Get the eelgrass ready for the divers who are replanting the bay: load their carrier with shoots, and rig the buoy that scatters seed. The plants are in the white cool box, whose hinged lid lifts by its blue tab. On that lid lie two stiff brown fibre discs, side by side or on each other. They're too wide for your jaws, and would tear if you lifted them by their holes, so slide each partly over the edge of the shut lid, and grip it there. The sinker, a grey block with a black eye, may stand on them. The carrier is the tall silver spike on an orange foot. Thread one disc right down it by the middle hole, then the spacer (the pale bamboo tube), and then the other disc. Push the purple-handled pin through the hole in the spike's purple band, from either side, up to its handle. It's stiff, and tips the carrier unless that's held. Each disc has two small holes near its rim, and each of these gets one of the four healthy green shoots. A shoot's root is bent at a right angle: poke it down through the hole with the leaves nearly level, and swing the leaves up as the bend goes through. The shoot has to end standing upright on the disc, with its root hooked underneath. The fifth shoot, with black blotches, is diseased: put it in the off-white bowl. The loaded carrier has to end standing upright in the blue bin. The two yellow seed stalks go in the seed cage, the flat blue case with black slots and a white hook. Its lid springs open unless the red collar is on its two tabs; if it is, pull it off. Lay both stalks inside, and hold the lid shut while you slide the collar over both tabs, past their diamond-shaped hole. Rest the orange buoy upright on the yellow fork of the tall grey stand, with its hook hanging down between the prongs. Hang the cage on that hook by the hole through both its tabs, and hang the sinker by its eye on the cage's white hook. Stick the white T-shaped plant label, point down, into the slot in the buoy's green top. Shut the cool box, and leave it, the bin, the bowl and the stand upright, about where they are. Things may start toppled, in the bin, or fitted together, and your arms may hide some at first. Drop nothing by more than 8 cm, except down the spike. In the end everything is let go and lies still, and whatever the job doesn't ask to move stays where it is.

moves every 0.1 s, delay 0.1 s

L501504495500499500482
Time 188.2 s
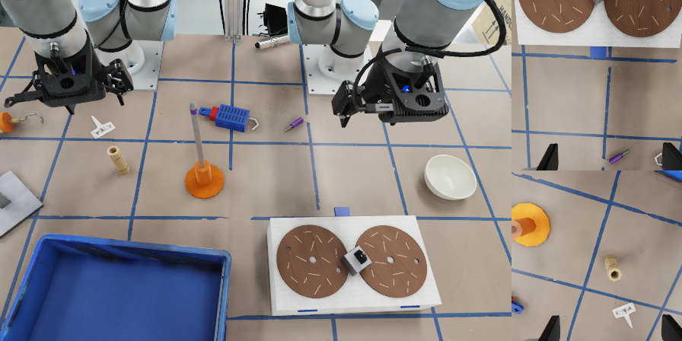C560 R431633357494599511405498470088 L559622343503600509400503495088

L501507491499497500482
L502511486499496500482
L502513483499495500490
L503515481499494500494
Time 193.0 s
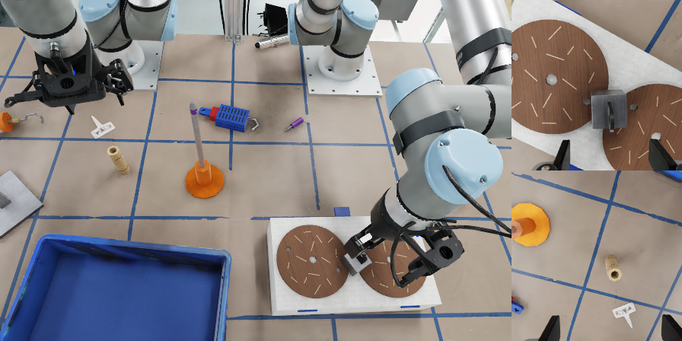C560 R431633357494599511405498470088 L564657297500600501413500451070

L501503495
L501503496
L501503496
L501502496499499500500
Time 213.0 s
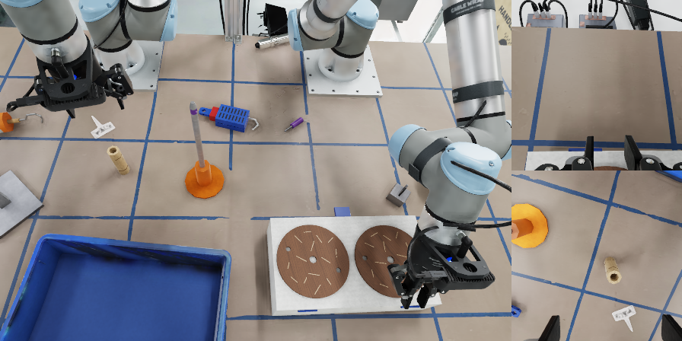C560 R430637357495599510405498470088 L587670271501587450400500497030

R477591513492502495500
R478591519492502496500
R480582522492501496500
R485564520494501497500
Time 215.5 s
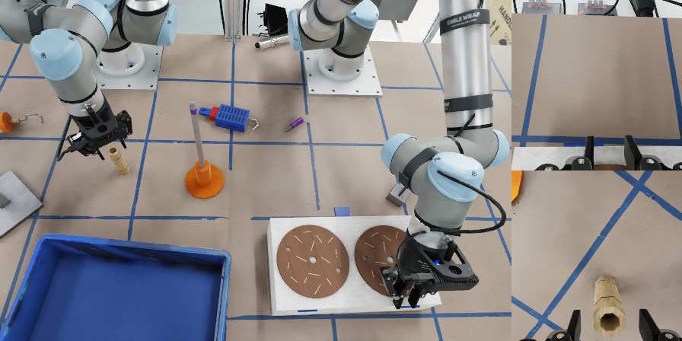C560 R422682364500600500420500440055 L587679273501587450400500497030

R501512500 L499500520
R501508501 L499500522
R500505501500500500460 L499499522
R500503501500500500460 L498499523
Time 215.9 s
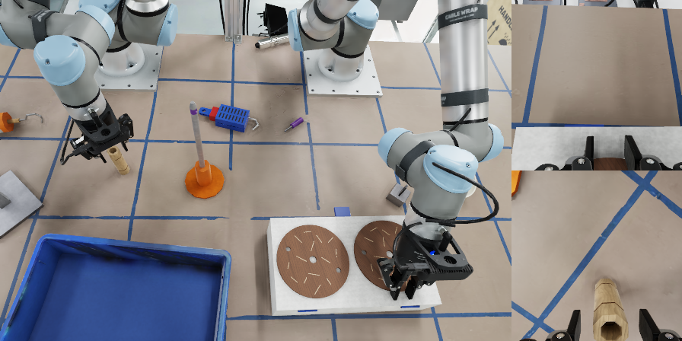C560 R422685364500600500421500439055 L586680278501587450400500497030

R500502500500500500460 L498499523
L498499523
R500501500500500500460 L498499523
R500500500500500500467 L499499522
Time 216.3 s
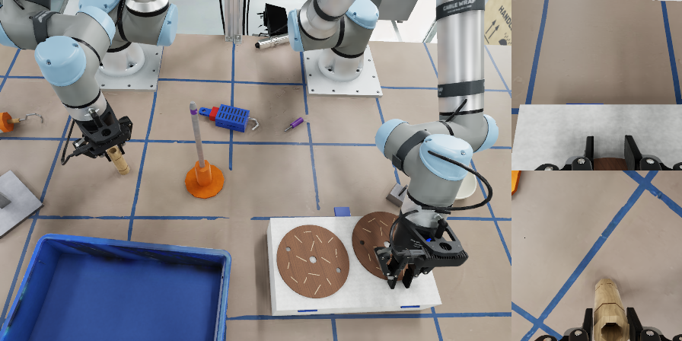C560 R422685364500600499421500439031 L586680283501587450400500497030

R500500500501500500471 L499499517
R500496500501500500472 L499499511
R500492500501500500472 L499499506
R500491500 L499499503
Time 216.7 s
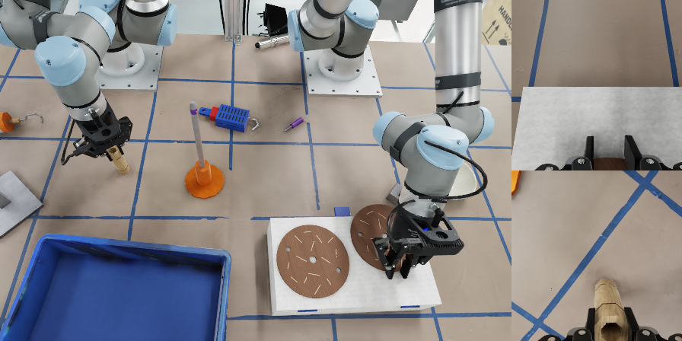C560 R422685364500600500421500439029 L586679288501587450400500497030

R500486500 L500494500
R500484500 L500488498
R500481500 L500482497
R500480499 L500478496
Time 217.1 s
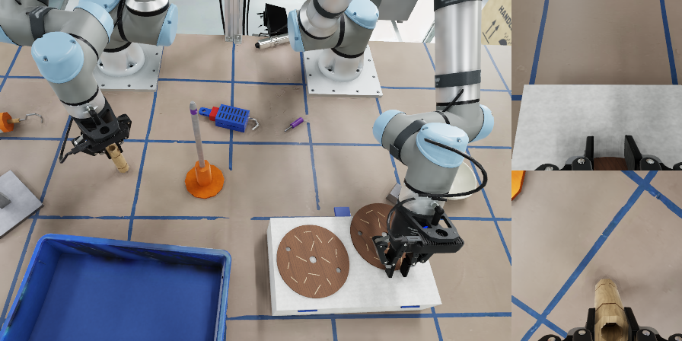C560 R422683364500600500421501439029 L586679288501587450400500497030

R500479499 L500476495
R500479499 L500475495
R500483499 L500480496
R500488500 L499486497
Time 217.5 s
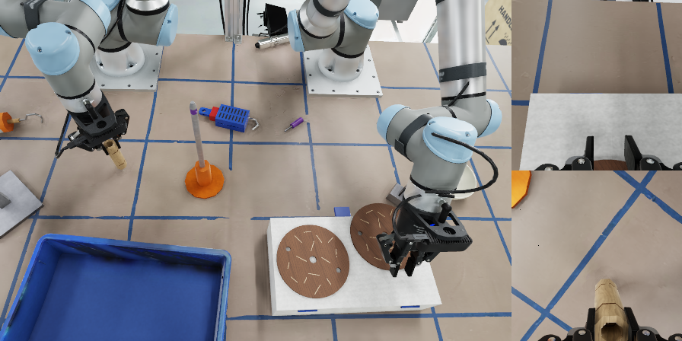C560 R422678364500600500421501439029 L586673287501587450400500497030

R500493500 L499491498
R500496500 L499495499
R500498499 L499497499
L499498499
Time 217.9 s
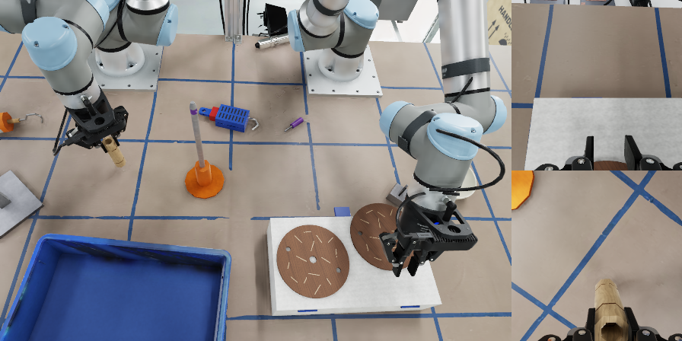C560 R422676364500600500421501439029 L586671287501587450400500497030

hold
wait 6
L476499487
L420498463
L360497444
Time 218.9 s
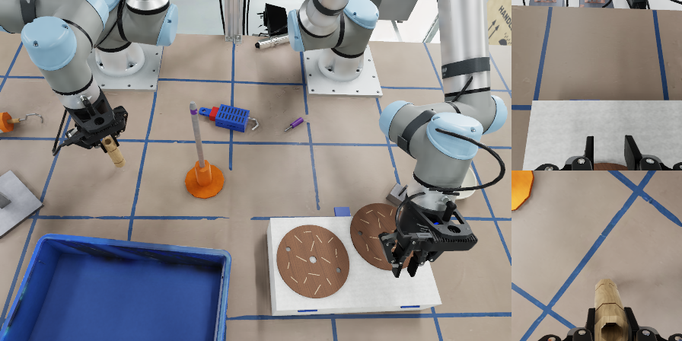C560 R422676364500600500421500439029 L584670286501587450400500497030

L371499450
L399500464
L409500474
L439501485
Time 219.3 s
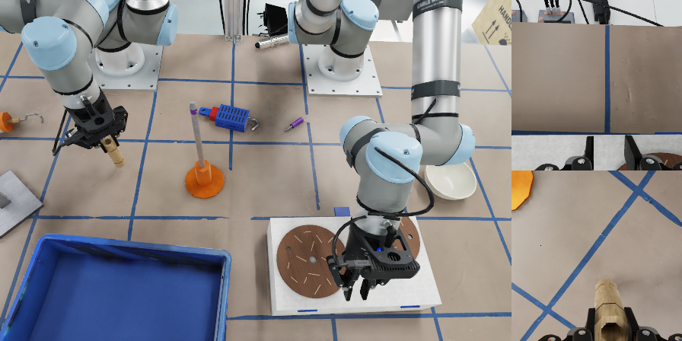C560 R422676364500600500421500439029 L556669274501587450400500497030

L458501490
L475502495
L488502497
L495503499
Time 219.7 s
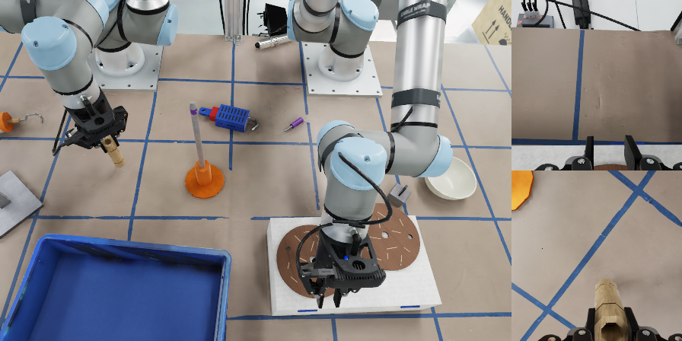C560 R422676364500600500421500439029 L544669272501587450400500497030

L498503500
L500503500
L500503500
L500503500
L500503500
hold
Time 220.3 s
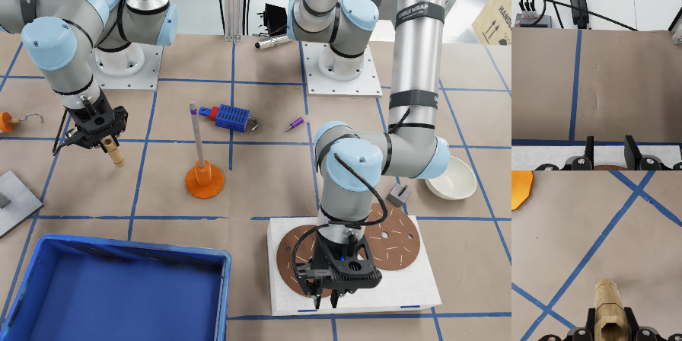C560 R422676364500600500421500439029 L543669271501587450400500497030

hold
hold
hold
hold
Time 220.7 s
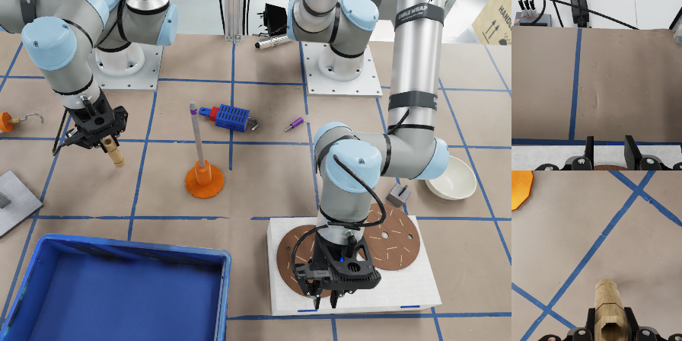C560 R422676364500600500421500439029 L543670271501587450400500497030

hold
L500505500
L500511500
L500517500
L500522500
L500523501
L500523501
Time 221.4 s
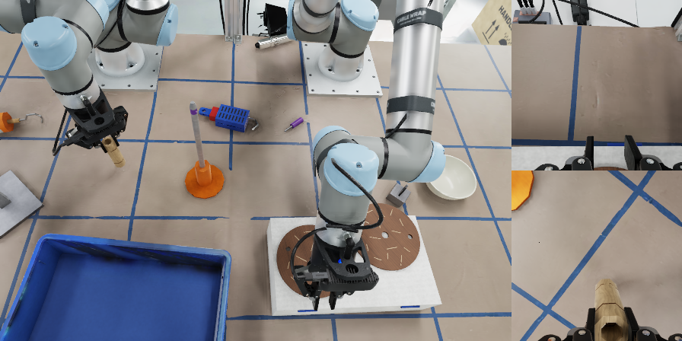C560 R422676364500600500421500439029 L543673271501587450400500497030

L500520503
L500517504
L500513509
L500509514
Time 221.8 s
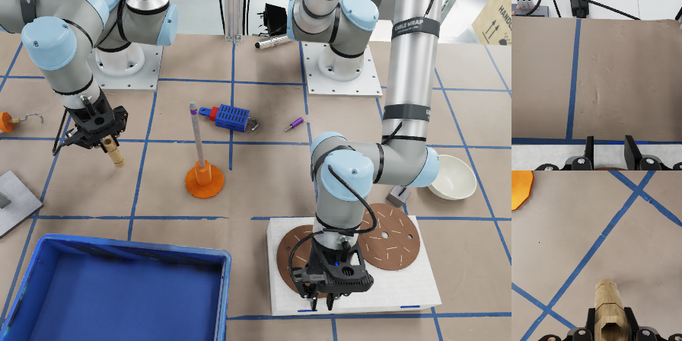C560 R422676364500600500421500439029 L543677272501587450400500497030

L499506519
L499502522
L499499523
L499499524
